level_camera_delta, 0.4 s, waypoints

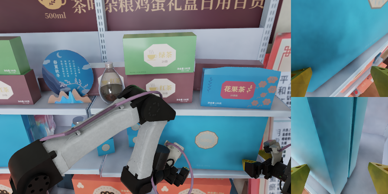R 410 610 607, -50 19 84, 86 3 51, 94. L 90 596 580, 52 41 75, 76 18 -62, 94. Camera 364, -1 47 88, 100 3 0

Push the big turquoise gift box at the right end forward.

R502501503499501498500 L486530490490500511500
